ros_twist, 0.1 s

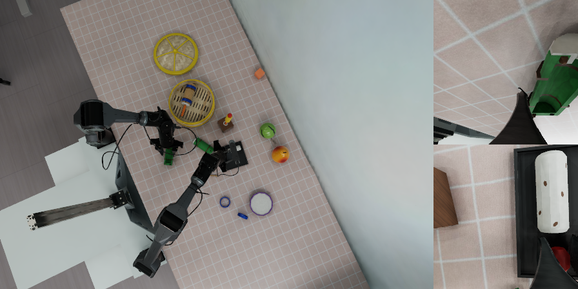R 485 -12 23, 36 9 -93, -14 -98 -15, 21. L 247 100 36, -27 -45 -85, 86 -51 -1, 48. Camera 407 -88 1199, 5 11 -99, 91 -42 0

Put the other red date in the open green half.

right_twist: {linear: {x: 0.000, y: 0.000, z: 0.000}, angular: {x: 0.00, y: 0.00, z: 0.00}}
right_gripper: {position: 0.013}
left_twist: {linear: {x: -0.013, y: 0.065, z: 0.136}, angular: {x: 0.10, y: -0.22, z: -0.04}}
left_gripper: {position: 0.049}
